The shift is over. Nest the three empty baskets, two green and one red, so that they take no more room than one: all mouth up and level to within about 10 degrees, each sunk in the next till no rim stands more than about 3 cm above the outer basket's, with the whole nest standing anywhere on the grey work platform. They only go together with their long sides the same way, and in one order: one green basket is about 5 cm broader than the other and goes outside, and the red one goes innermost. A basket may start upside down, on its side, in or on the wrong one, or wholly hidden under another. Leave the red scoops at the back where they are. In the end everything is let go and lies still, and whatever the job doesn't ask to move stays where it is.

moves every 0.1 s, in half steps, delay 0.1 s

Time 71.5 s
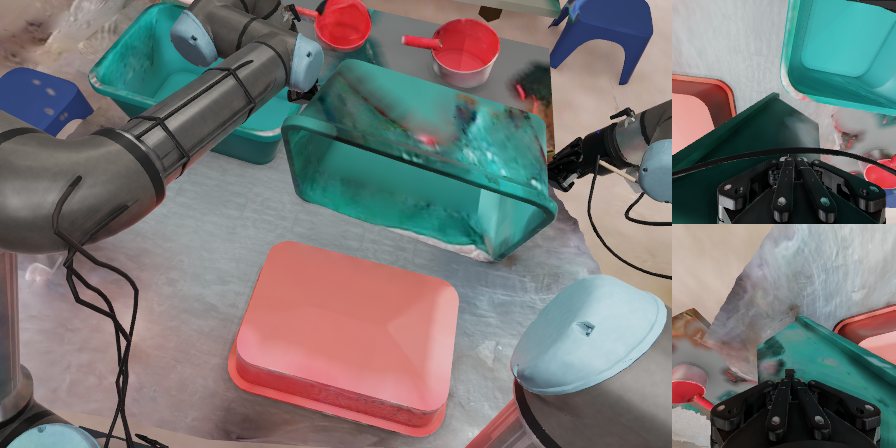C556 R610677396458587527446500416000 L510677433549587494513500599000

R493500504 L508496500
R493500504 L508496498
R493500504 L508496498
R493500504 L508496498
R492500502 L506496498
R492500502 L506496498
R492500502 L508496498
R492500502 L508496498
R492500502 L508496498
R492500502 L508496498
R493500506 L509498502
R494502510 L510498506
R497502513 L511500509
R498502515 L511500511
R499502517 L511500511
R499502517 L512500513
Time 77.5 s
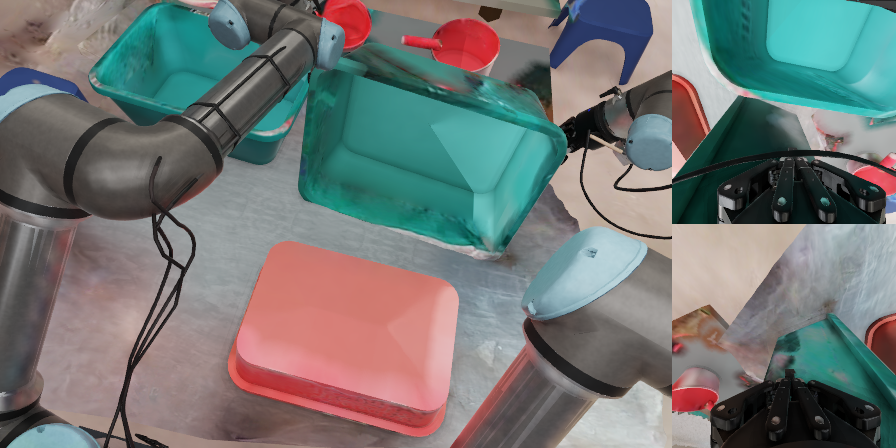C556 R619687420458587527446500416000 L519687457548587494513500599000

R493504510 L509502504
R493504510 L509502504
R492504508 L509502502
R493504510 L511502503
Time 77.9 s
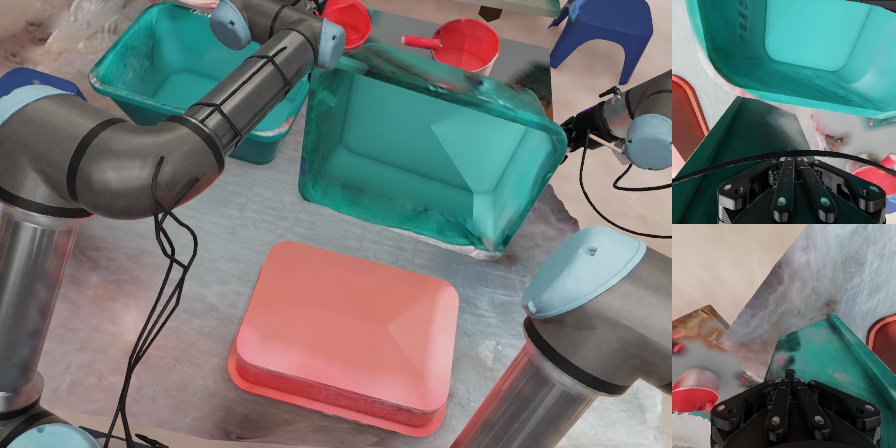C556 R619688421458587527446500416000 L520688458548587494513500599000

R494504510 L511502503
R494504510 L511502503
R494504508 L511500501
R492504508 L511500501
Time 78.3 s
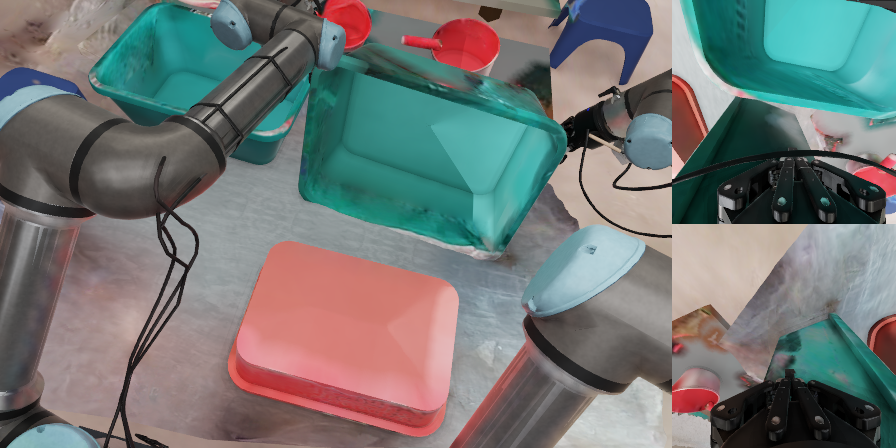C556 R619688422458587527446500416000 L520688458548587494513500599000

R492504508 L511502501
R493506510 L511502501
R492506508 L511502501
R491506507 L510502499
